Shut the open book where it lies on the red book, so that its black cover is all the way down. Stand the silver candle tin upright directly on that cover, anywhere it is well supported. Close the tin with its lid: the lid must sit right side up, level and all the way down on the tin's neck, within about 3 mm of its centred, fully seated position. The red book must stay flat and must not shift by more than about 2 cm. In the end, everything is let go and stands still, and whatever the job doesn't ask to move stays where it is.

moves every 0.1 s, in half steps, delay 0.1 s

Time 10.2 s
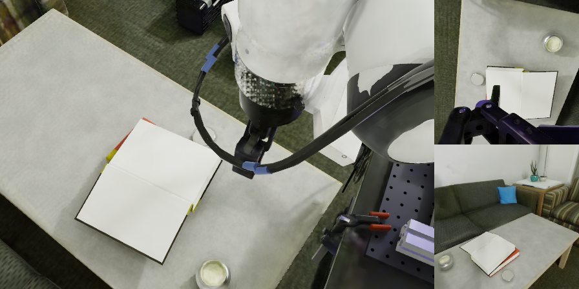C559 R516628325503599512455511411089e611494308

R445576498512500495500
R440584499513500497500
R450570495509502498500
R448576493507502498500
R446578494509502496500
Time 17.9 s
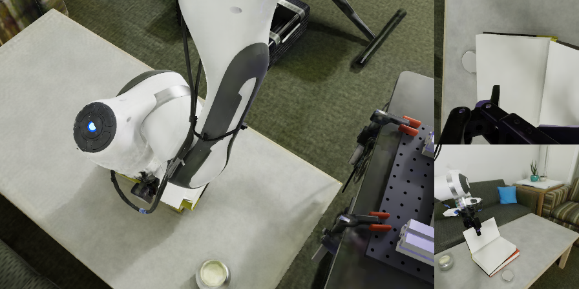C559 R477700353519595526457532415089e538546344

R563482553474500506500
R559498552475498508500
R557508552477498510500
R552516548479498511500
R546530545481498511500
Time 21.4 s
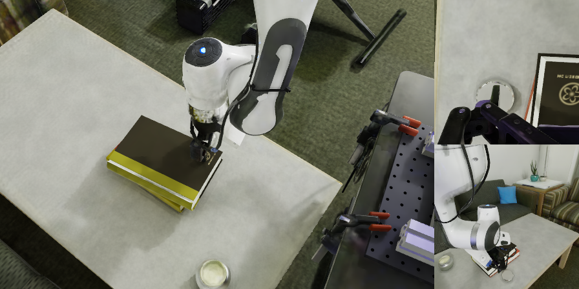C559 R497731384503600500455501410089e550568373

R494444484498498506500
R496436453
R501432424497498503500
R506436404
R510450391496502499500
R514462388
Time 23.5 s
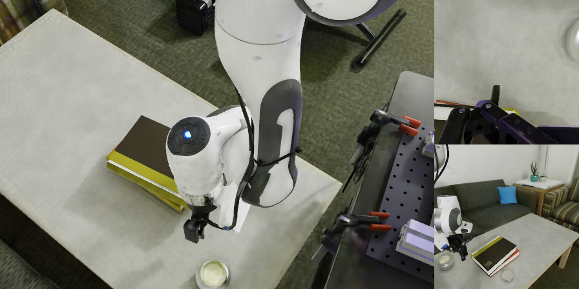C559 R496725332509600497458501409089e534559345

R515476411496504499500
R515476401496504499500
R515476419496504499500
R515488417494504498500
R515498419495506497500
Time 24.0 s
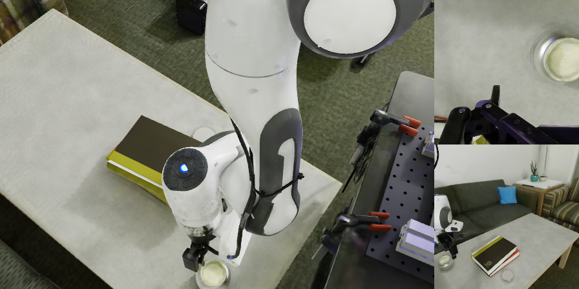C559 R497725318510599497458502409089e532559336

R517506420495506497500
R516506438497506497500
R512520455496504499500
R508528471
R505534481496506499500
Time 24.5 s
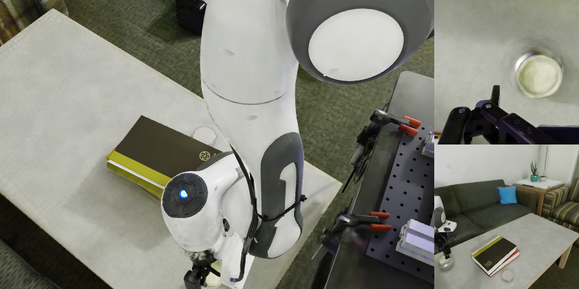C559 R498727308511599496458501409089e530561331

R505534483498506501500
R502530484
R502524484
R500520484
R500518484497504503500
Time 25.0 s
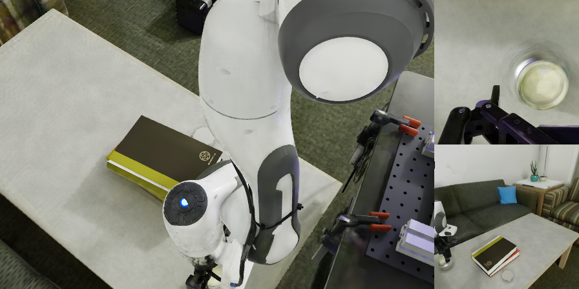C559 R499733308512599496458502409089e529566330

R500516485497504503500
R500514485495504503500
R500508485495504503500
R500502485495504503500
R502498486495504503500
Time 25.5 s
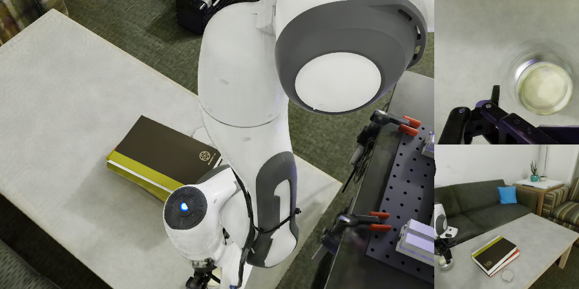C559 R499736308512599496458502409089e529569329

R502496486495504503500
R504496486
R505496489
R506496491
R506496493
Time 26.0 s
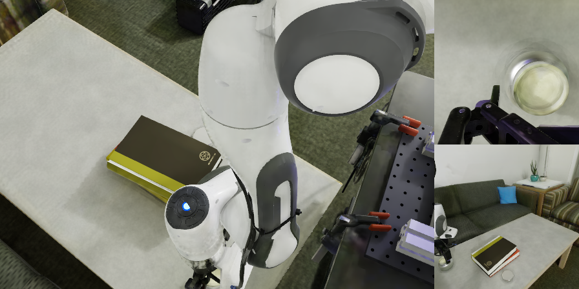C559 R498737307511599495456500410089e529570329

R505496495
R503496497
R501496498
R500496500
R499496502
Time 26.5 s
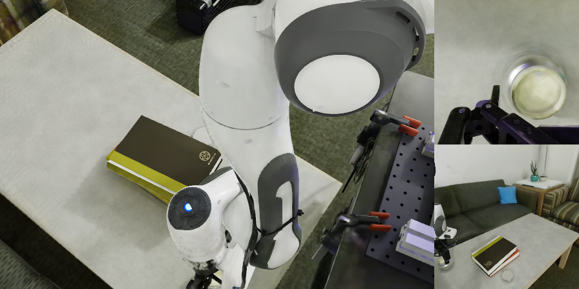C559 R499737306511599494456500410089e529570329

R499496504
R499496504
R499496502
R499496502
hold
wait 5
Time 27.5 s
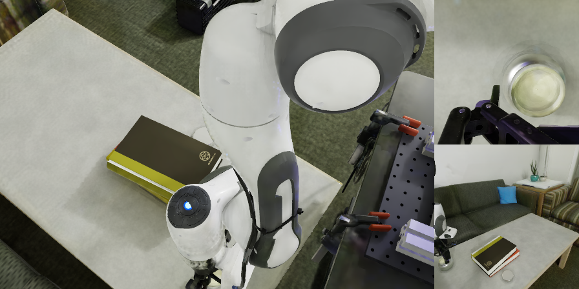C559 R499736306511599494456499410089e529569330

hold
R501500502502500499460
R501500502502500499460
R502500501502500499460
R500500500500500500460
R500500500500500500460
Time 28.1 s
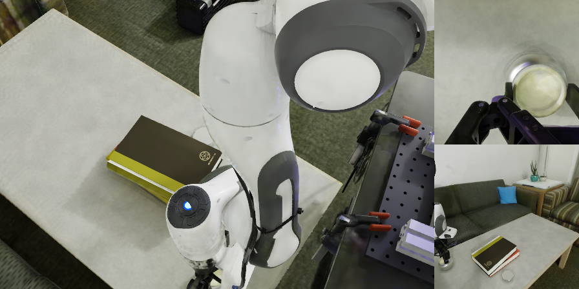C559 R499736306511599494456500410061e529569330

R500502500500500500460
R498502499500500500460
R498502499500500500460
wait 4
R498470499
R498438499
R498392499
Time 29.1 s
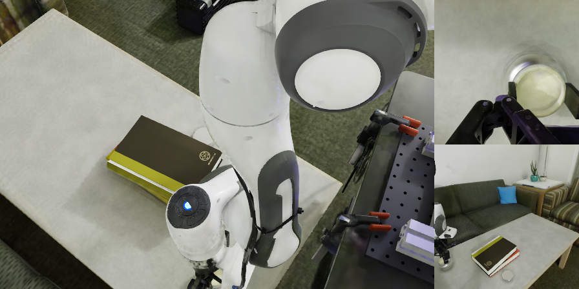C559 R499735306511599494456500410058e529567330

R502352501
R499340529
R499340560
R497382584
R496426596
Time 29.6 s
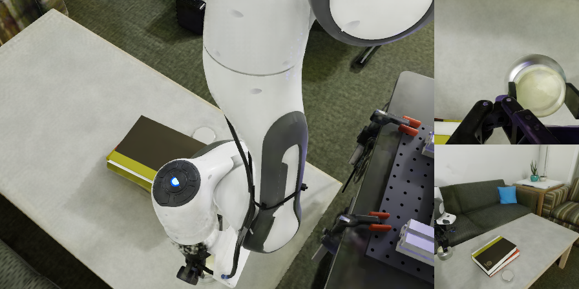C559 R495715310511599495456500410058e533551334

R494462596
R496484563
R489494559
R478494560
R469496573
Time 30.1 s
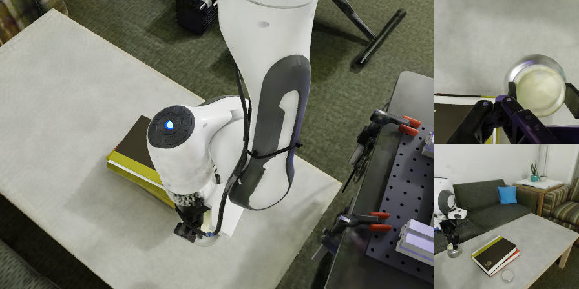C559 R494708327512599496456501410058e539544345

R470498560
R467500564
R466504566
R462508575
R468510560
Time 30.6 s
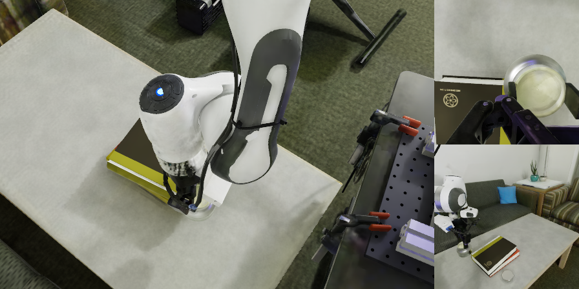C559 R490707341512599496456502410058e542544352

R467510564
R465512565
R460510574
R464510559
R463512565
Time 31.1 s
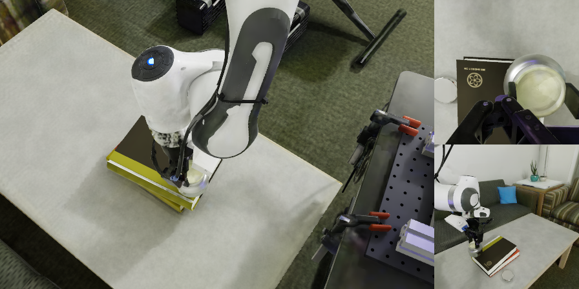C559 R486707355512599497456502410058e544547358

R465514563
R465514563
R467512557
R472512538
R476522523
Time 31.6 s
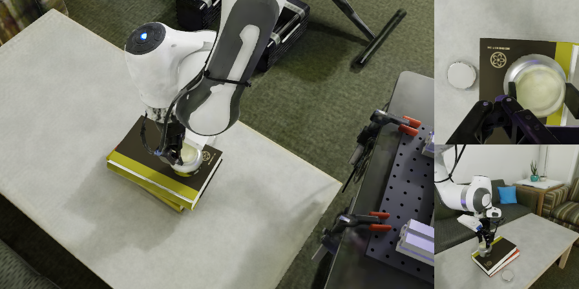C559 R483707368512599497456502410058e546551363

R478528513
R479534509
R481532510
R483530510
R485524511
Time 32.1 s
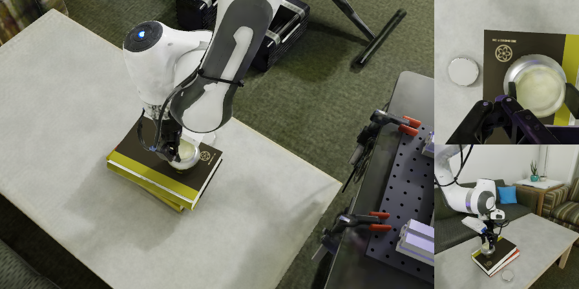C559 R481711371512599496456502410058e546555364

R486524507
R488524505
R488526505
R491520504
R490516506
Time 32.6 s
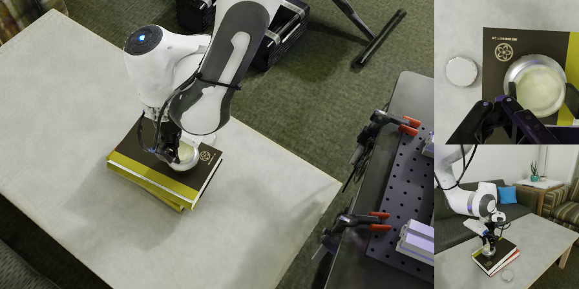C559 R481714371512599495456501410058e545558365

R490512506
R488510505
R490510506
R491510504
R493508504
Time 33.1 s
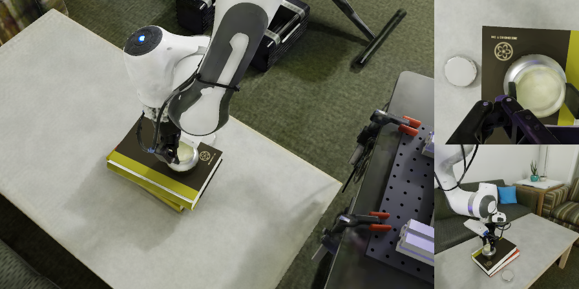C559 R480714371512599495456501410058e545559365

R495508503
R498508501
R500508500
R502508499
R502508499
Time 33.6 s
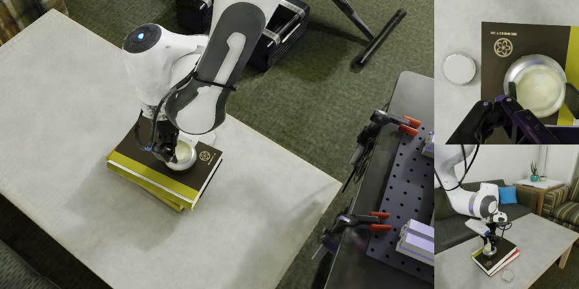C559 R479714372511599494456500410058e545559365

R502508499
R502508499500500500531
R502508499500500500531
R502508499500500500531
R501504498500500500523
R499498502502500501513
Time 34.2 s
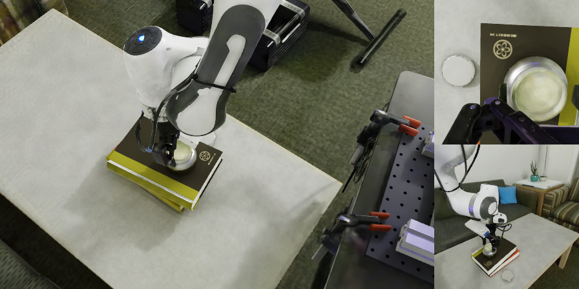C559 R479716372512599494456499410080e545560365

R498494501
R498494501
R499494502
R500494500
R502494501
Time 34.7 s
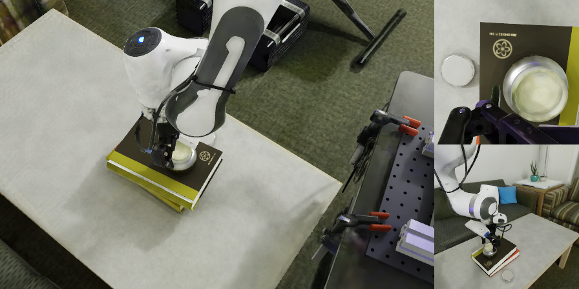C559 R479716372512599494456500410089e544561365

R502494501
R502494501
R502494501
R505470505500494500500
R508446510499488502500
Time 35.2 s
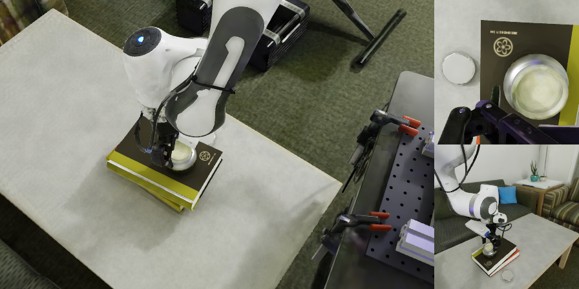C559 R479716372511599495456500410089e545560365

R515448522499474502500
R523458533497460503500
R531478539497450503500
R533492541495446503500
R529500539495444505500
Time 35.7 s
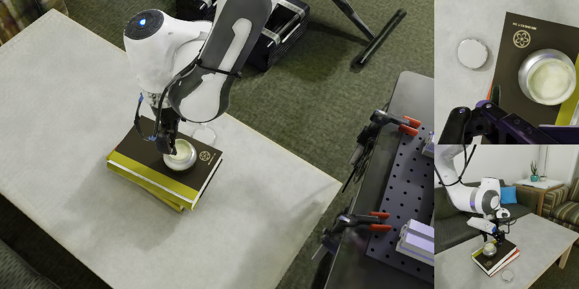C559 R480709378510599498474501403089e547554366

R524502535494444507500
R520504534494444507500
R518504534494444509500
R516504533494444509500
R514506533494442509500
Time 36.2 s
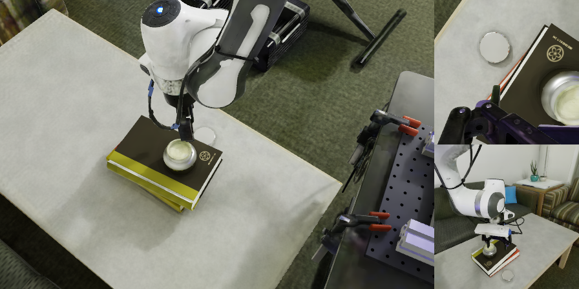C559 R485709387509600501508500400089e552554372

R514510535494442509500
R512514534494444509500
R510524534494444509500
R510532534493444511500
R507548535493444511500
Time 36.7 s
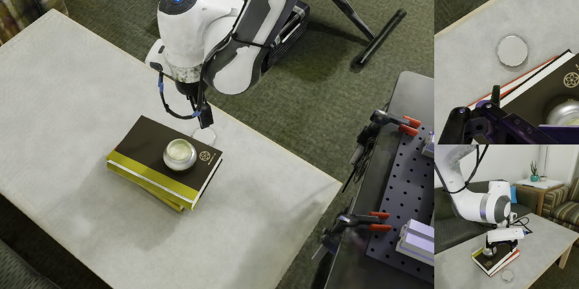C559 R490710396506600502542500409089e557555377

R505562536493444511500
R496584530494456509500
R488600522494466509500
R482604514494476509500
R479612509496484509500
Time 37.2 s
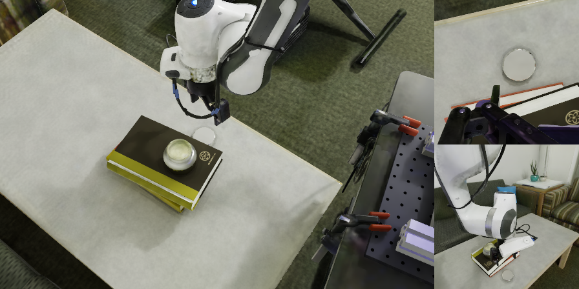C559 R494719401504600501566498425089e560564382

R479612509498492508500
R481608511498496508500
R481586511500496506500
R481576511501496504500
R483566510
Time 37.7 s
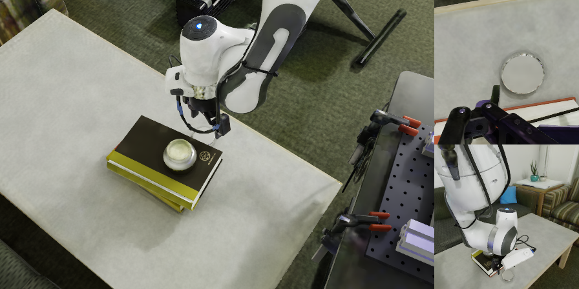C559 R494735401502600499569498427089e560579382

R483562510
R487558509
R489552510
R490542508
R492538508
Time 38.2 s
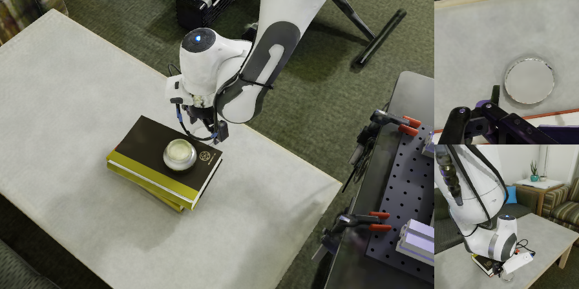C559 R493742401502600500569499428089e559587381

R492536506
R493536504
R495538505
R495536505e494536484
R495530505e493530486
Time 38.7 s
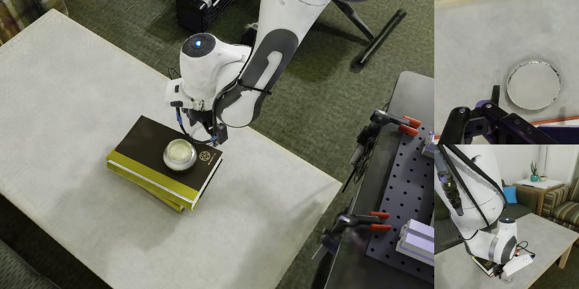C559 R492746402501600500570499428089e559590380

R493524504
R491518502
R493518502
R498516501
R498514501
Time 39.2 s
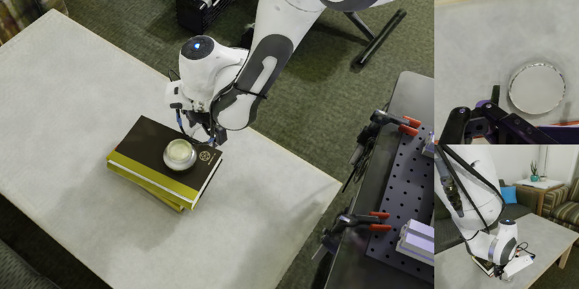C559 R492748402502600500570499429089e558592378

R498508499
hold
hold
R498496499
R501496498
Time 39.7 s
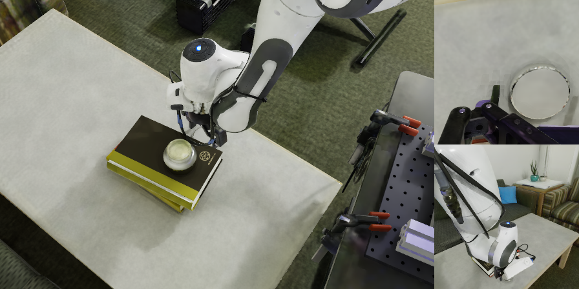C559 R492750403501600500570500428089e558594378

R501496496
R501496496
R501496496
R501496496
R501496496
R501496496
R501496496
R502496499
R502496499
R504496499
R504496499
R504496501
R502496501
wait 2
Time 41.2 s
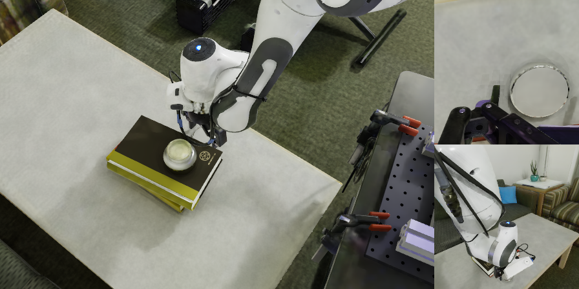C559 R491749402501600500570500428089e558594378

hold
hold
hold
hold
R500502500500500500460
R500502500500500500460
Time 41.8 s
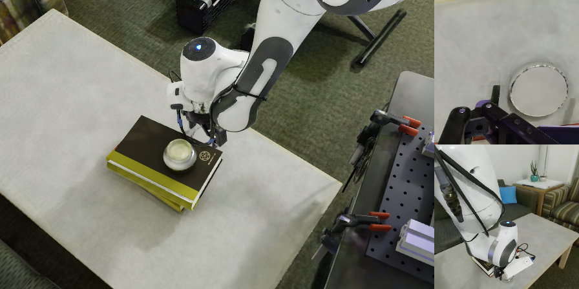C559 R492749402501600500570499428087e558594378

R500502500500500500460
R500502500500500500460
R500502500500500500460
R502502501500500500460
R502502501500500500460
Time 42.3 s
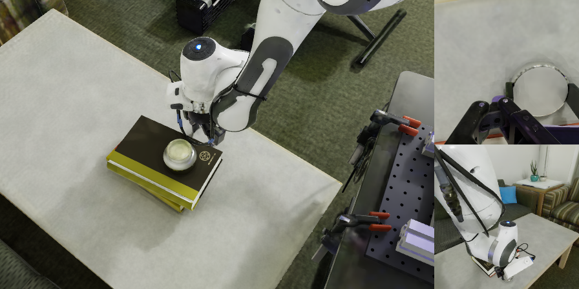C559 R492749402501600500570499428063e558593378

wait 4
R500474500500506500490
R500446500500512500490
R500400500500522500490
R500362500500530500490
R502334499500534500490
R510322494500536500490
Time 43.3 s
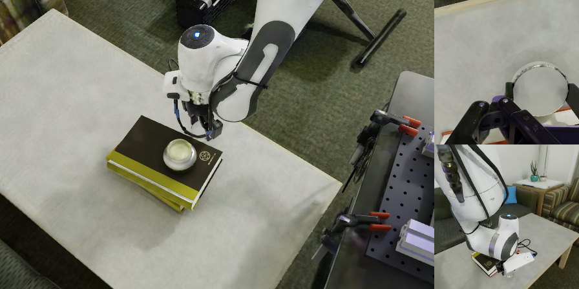C559 R490738403500600500563500422063e558583380

R513326483500542500490
R516336471499546502490
R510370455499550504490
R504400443498554508490
R496434435499554510490
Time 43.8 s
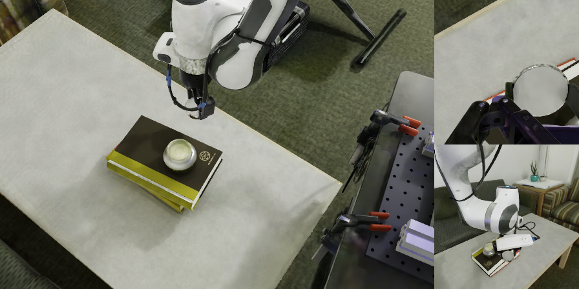C559 R488711401498600500540501409063e558558379

R490456433499556512490e466438442
R486474434501556513490
R481482439503556513490
R476484440505556514490
R473484444505556514490
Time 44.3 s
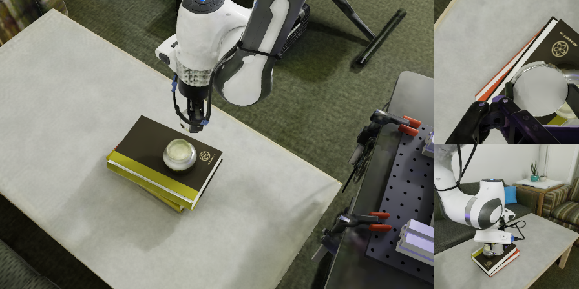C559 R486706387490599499508500400063e553549371

R472484447505556514490
R473484452505552514490
R479482468506540510490
R482486475506534510490
R484486483506530510490
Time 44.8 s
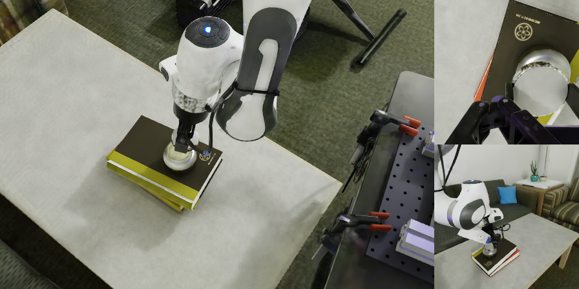C559 R482707375483599503478499402063e544548358

R485488488504528509490
R485490488504524507490
R487496495505516505490
R487502501505512505490
R488506505503508505490
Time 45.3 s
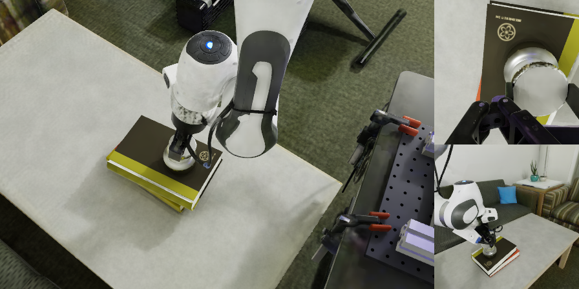C559 R480707371481598506465499406063e540548351

R488512507503508505490
R489512510503506505490
R487510509503504505490
R485506509505504505490
R483504510505504505490
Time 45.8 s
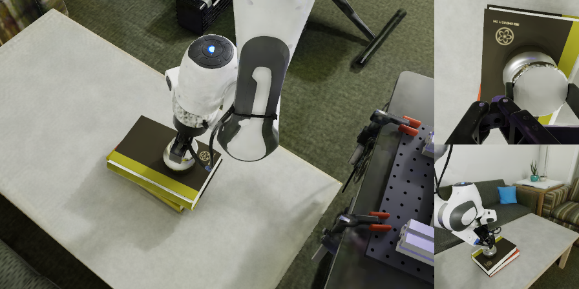C559 R481708371481598506463499407063e539549350

R481502510505504503490
R481502510503504503490
R483502508
R486504505
R493504504
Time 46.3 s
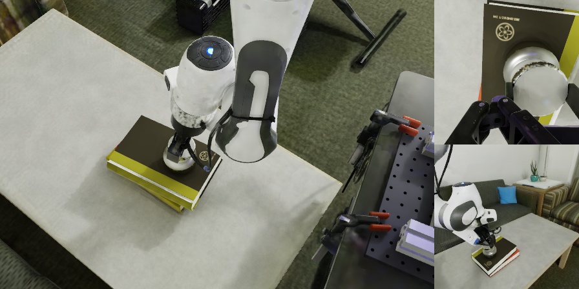C559 R480708371480598508462500408063e538550349

R497504503
hold
hold
hold
hold
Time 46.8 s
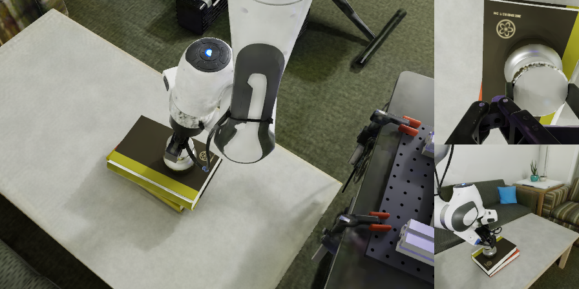C559 R479709372480598508462500408063e538551349

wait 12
R501500498501500502490
R500504500503500505490
R500508500
R502514501
R498514499
R494514500
R489512503
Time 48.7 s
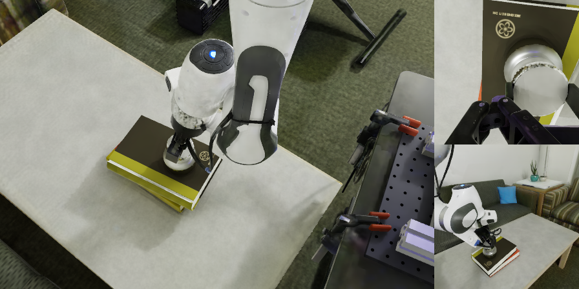C559 R479709372478597508461499408063e538552349

R484512506
R484514506
R486518507
R488522505501498498490
R491524504500498494490
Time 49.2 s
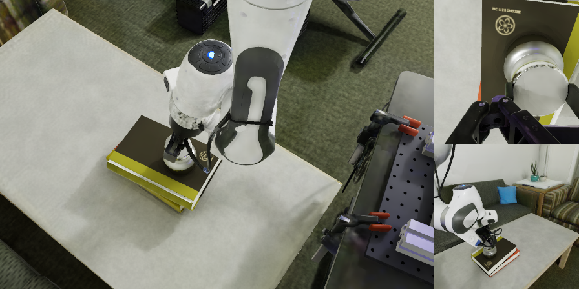C559 R478710372477597509461499408063e538553349

R493528502495498486490
R496532501491498477490
R500536500489498472490
R503536497487498470490
R505536495489496472490
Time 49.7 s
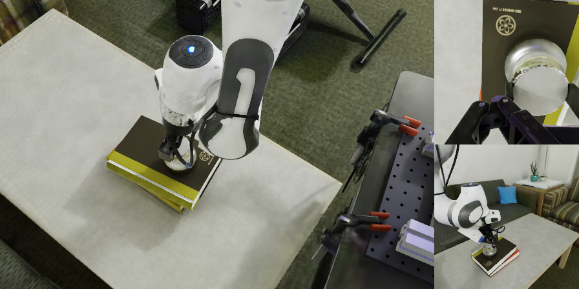C559 R476711373487599506460500408063e538553351

R508536494490496477490
R508534494492496483490
R508534494494496490490
R508532494496496493490
R508532494497496495490
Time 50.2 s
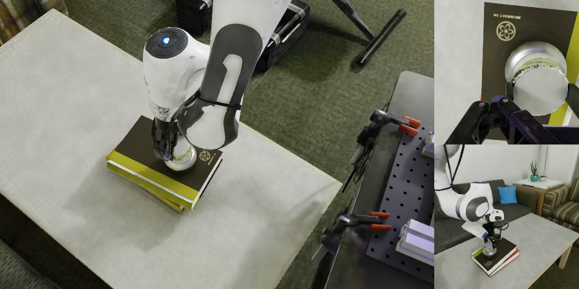C559 R476712373496600502460500408063e540553354

R508532494497496495490
R508532494497496495490
R508532494497496495490
R508532494497496495490
R505516495497496495490
R505500497497496495490
R502486499497496495490
R502470499497496495490
R505464497501496504490
R507464496505496512490
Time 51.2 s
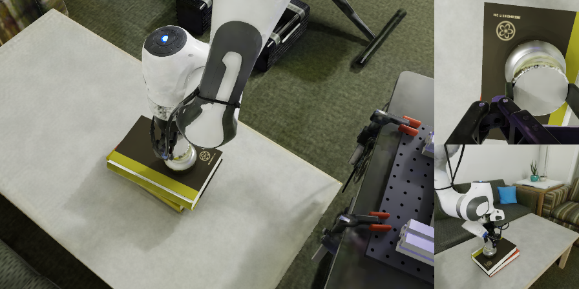C559 R476711374496600501460500408063e540553354

R517472490511496521490
R527482491515496529490
R529490491514496524490
R526496488512498518490
R515500489509498515490
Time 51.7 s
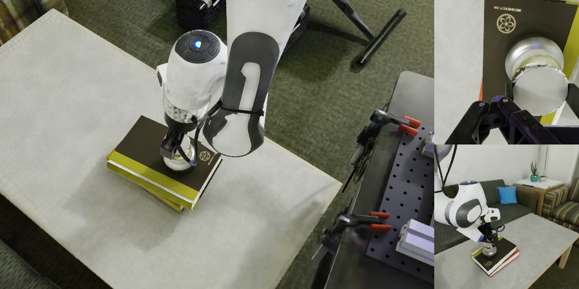C559 R477708373481598507461499408063e539550351

R508502494508498510490
R505504495504498507490
R504506499
R502506499
R502504501
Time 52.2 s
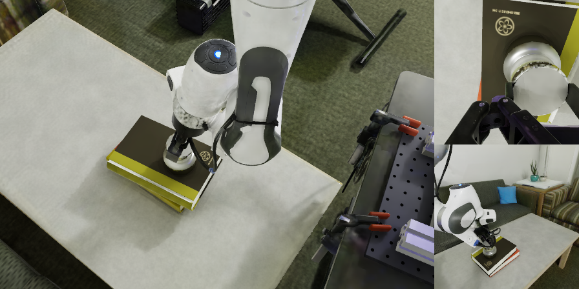C559 R479708372476597509462499408063e538551348

R502504501
R502504499
R502504499
R501504498
hold
